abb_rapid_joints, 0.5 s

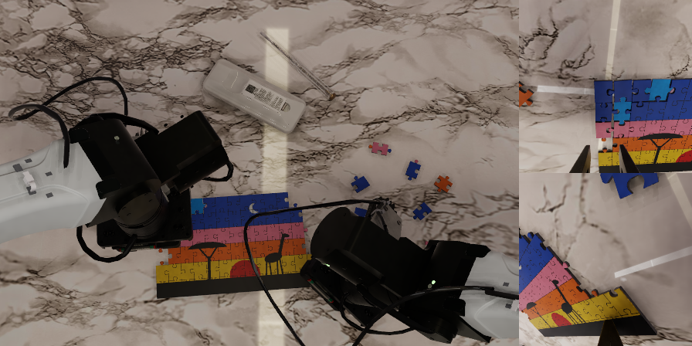R joints 64 95 42 -8 -1 100, 154 -83 17, 20 44 -87, -54 -70 -47, 0. L joints -56 110 75 -54 2 -61, 196 108 38, 0 -4 -100, 10 -99 4, 23. Camera -2 -4 859, 32 -1 -95, 2 -100 2
T_ROB_R: MoveAbsJ [64.5,94.6,41.7,-8.2,-1.4,100.2], vmax, fine, tool0;
T_ROB_R: g_MoveTo 0.0;
T_ROB_L: MoveAbsJ [-55.9,110.3,75.2,-53.6,1.9,-61.3], vmax, fine, tool0;
T_ROB_L: g_MoveTo 23.0;

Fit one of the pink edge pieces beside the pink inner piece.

T_ROB_R: MoveAbsJ [63.9,95.1,41.9,-10.4,-0.6,100.2], vmax, fine, tool0;
T_ROB_L: MoveAbsJ [-55.7,108.6,74.9,-53.7,2.7,-61.1], vmax, fine, tool0;
